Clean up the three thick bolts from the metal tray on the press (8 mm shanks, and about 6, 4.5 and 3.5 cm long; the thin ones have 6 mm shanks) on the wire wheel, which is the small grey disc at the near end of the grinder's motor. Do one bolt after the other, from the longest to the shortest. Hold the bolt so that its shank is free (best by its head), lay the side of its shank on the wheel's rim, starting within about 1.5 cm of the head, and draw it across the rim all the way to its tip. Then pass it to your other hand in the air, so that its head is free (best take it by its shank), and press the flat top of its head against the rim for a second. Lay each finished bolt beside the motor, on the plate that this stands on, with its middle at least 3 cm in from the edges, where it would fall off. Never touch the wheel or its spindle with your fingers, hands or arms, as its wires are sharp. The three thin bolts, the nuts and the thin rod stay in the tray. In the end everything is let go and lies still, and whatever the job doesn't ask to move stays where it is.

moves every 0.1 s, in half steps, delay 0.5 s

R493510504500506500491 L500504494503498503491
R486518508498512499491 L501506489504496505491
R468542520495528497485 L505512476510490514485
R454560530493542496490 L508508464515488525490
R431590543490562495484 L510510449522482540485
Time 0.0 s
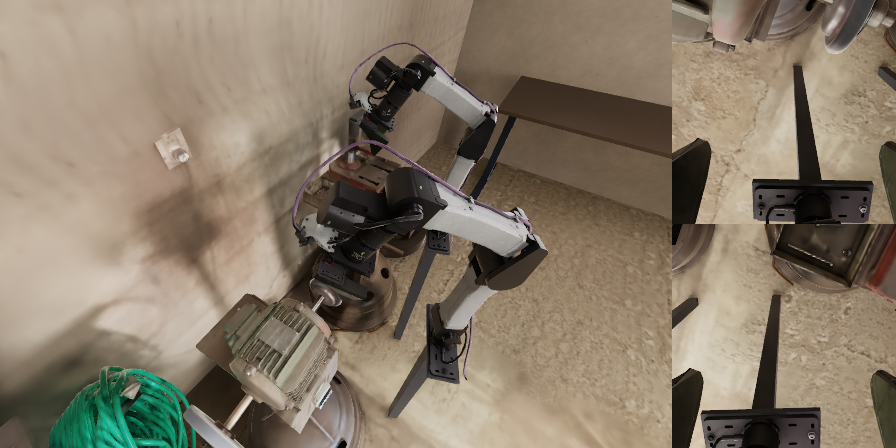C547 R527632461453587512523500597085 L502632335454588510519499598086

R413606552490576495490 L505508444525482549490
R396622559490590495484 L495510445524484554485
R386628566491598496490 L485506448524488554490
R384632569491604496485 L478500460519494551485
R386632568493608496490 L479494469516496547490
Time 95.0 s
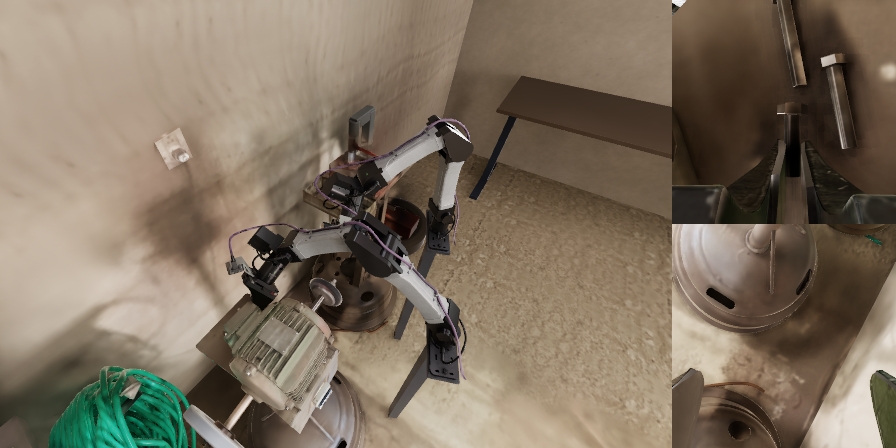C547 R498682388473564429404474513086 L439696347440549436459550576008

L499494502
L497494503
L497494503
L497494503
L497494503
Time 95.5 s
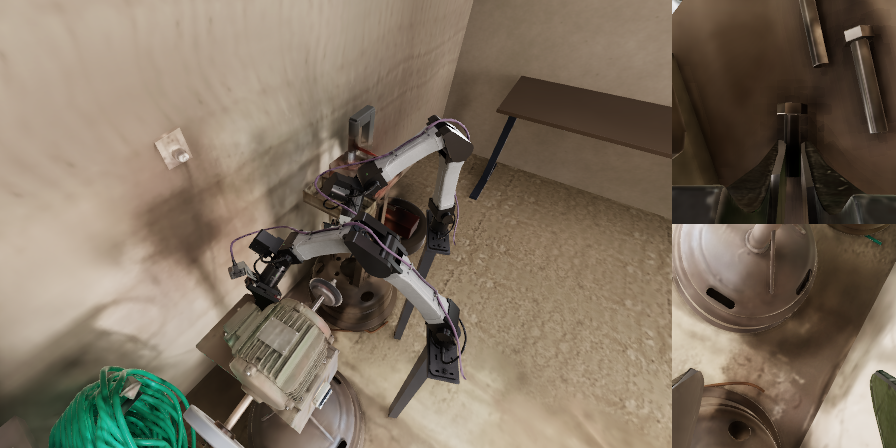C547 R498682388473564429404474513086 L441698345443550434462555574008

L497494503
L497494503
L497494503
L497494503501500502520
L497494503501500502520
L497496503502500501516
L496506509506504500500
L496506509506504500500
L496506509506504500500
L496506509506504500500
L497494511506502500500
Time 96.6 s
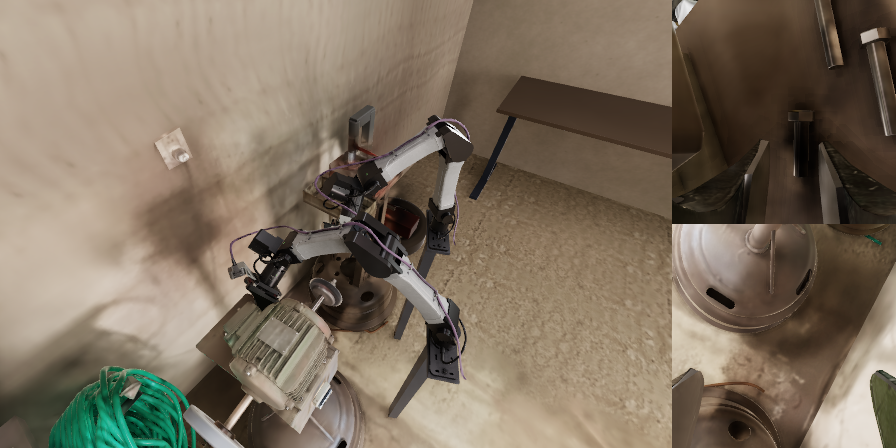C547 R498682388473564429404474513086 L442696344445548432461557572026

L499484513
L506460521
L512436528
L526404538501500504511
L534374555502500506511
L535352557511506509524
L530346547522510510517
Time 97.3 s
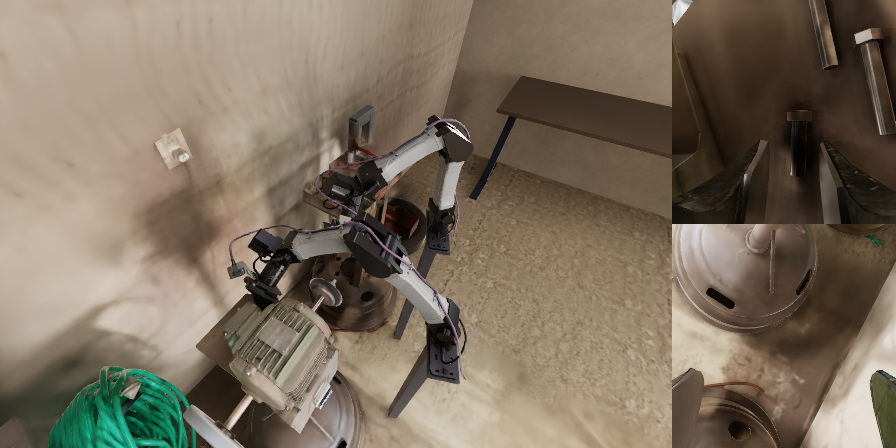C547 R498682388473564429404474513086 L442697345444551434462555575026

L526362524526512509528
L517380514527512507518
L512414505520508505528
L508442498513506501517
L508468491504502499511
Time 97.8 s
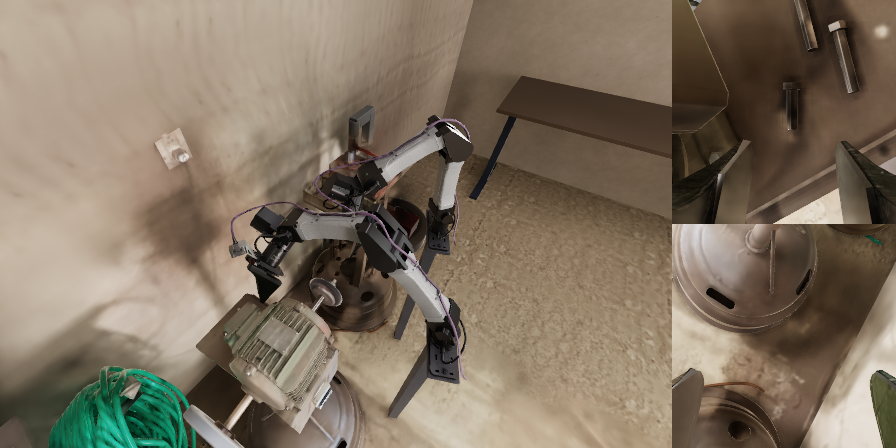C547 R498682388473564429404474513086 L445679357439555443466547581053

L507478488
L506476486
L504472484495498504500
L504472484495496504500
L503472482495496506500
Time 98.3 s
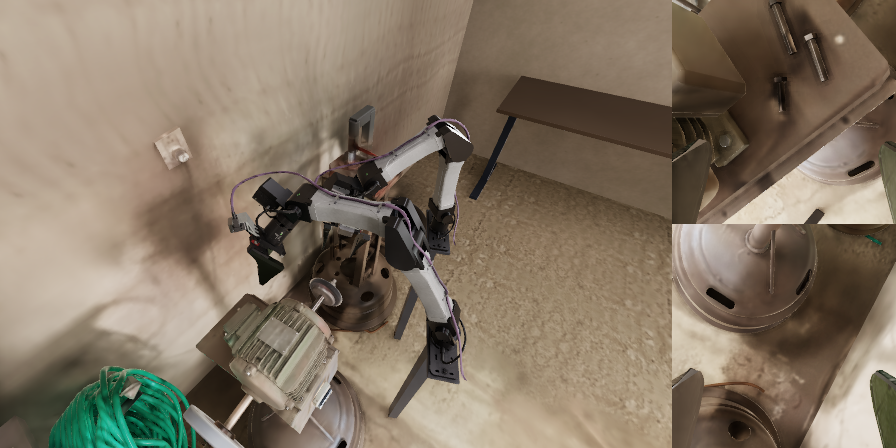C547 R498682388473564429404474513086 L446664361434561457471532590087

L501472483495496506500
L500474485495496506500
L499482488495498504500
L500492492494498502500
L500500494
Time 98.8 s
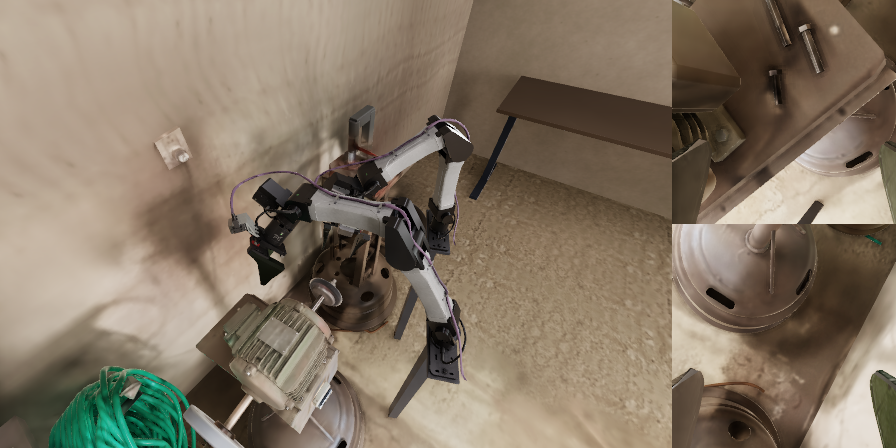C547 R498682388473564429404474513086 L447665361435563458472532591087

hold
hold
hold
hold
hold
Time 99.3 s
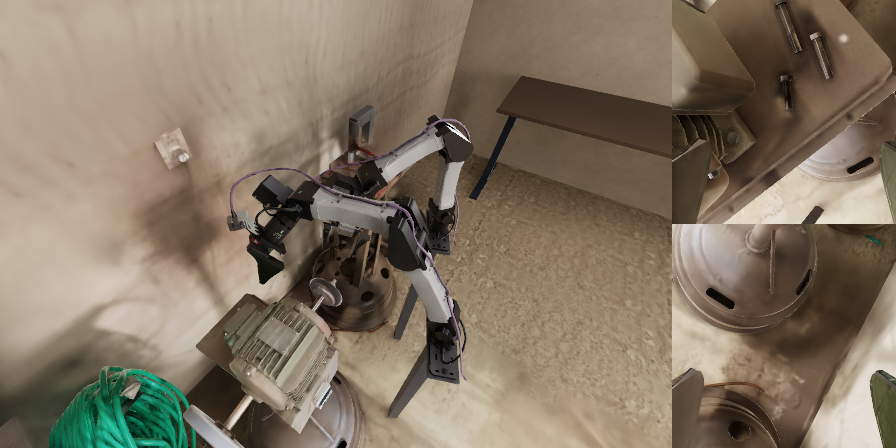C547 R498682388473564429404474513086 L447661359434561456470532590087

L501504502
hold
hold
hold
hold
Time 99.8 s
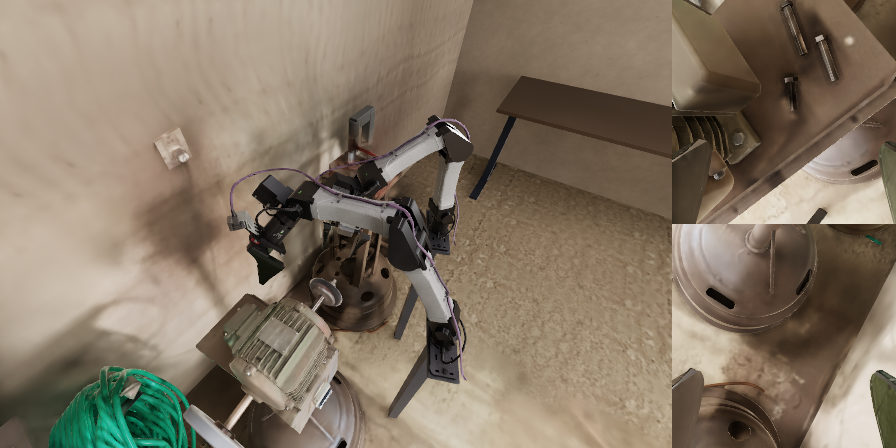C547 R498682388473564429404474513086 L447661359434560455470533589087

hold
hold
hold
hold
hold
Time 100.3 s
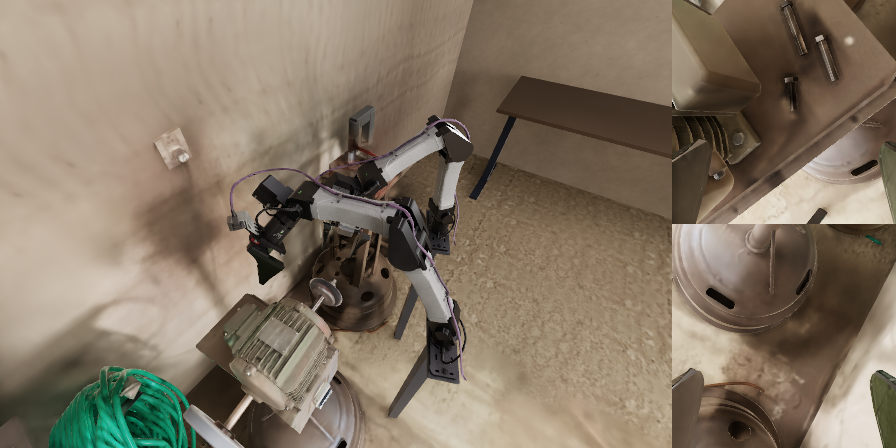C547 R498682388473564429404474513086 L447661359434560455470533589087

hold
hold
hold
hold
hold
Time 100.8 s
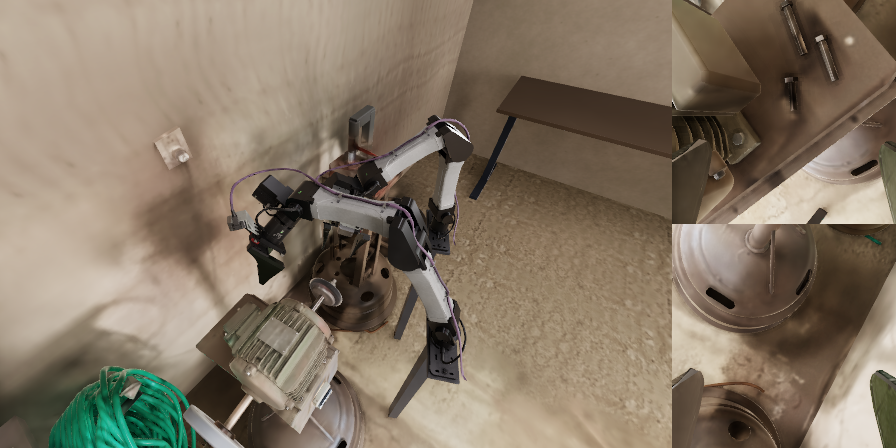C547 R498682388473564429404474513086 L447661359434560455470533589087

done
